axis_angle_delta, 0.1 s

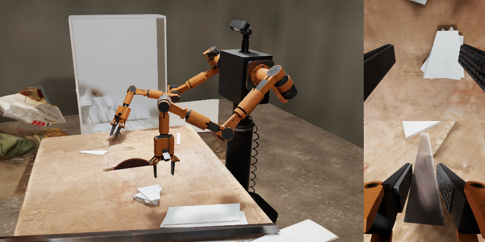R 715 -336 67, 49 42 -76, 65 -76 0, 30. L 604 397 135, 2 -1 -100, 100 0 2, 71. Camera 980 1681 882, -32 -88 -34, -94 34 0

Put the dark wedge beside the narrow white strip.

right position: -1.1 0.1 1.6; rotation: -0.68 0.68 0.26 0.3; gripper: 1.1
left position: 0.0 0.0 0.0; gripper: 7.3
